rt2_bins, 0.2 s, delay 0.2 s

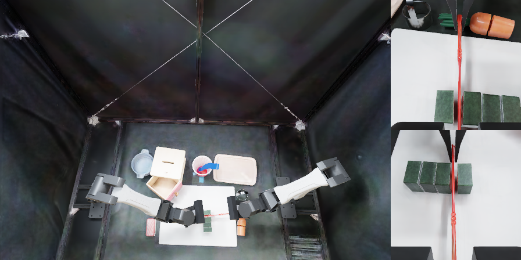R -80 -192 52, -6 63 -78, 100 9 -1, 6. L -97 -24 33, 8 -75 -65, -99 -12 1, 4. Camera -237 0 1246, 44 -1 -90, 0 -100 1

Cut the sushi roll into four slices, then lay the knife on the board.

0 137 129 128 128 128 128 255 137 129 128 128 128 128 255
